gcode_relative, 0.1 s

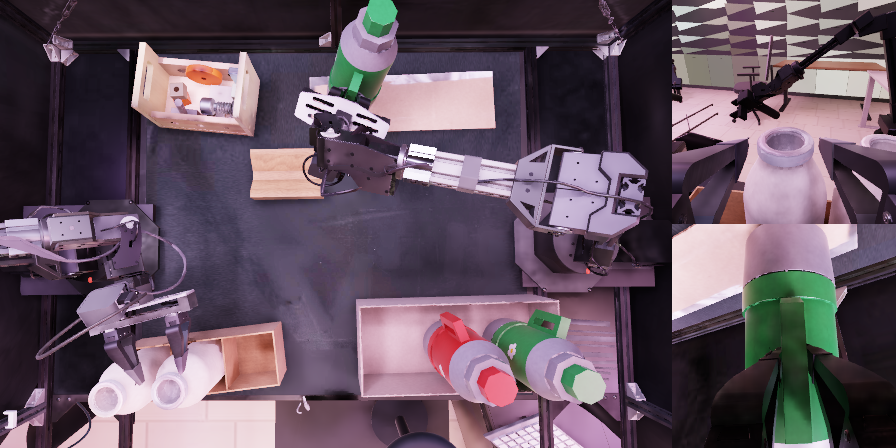R 265 -30 152, 63 -16 -76, 35 93 9, 14. L -188 266 243, -97 -23 -1, -23 97 0, 55. Camera -13 -3 857, 7 0 -100, -2 -100 0

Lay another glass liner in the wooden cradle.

T1 G91 G1 X-1.3 Y0.6 Z-0.7 A-0.4 B-0.5 C0.7 S0.0
T2 G91 G1 X0.0 Y0.0 Z0.0 A0.0 B0.0 C0.0 S55.0
